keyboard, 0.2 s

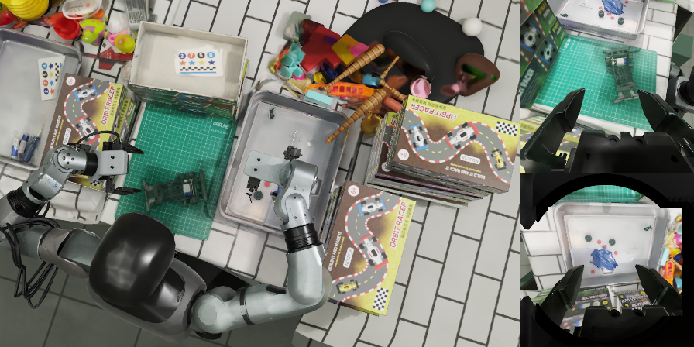R 51 1099 150, -15 98 16, 33 -11 94, 77. L -265 1171 167, 73 68 -4, -5 -1 -100, 78. Camera 1256, 0 99 14, 100 0 0

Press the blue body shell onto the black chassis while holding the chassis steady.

R> d1 f11 s1 k1 q4 l2 x1 L> d6 f4 s4 e2 j1 x1
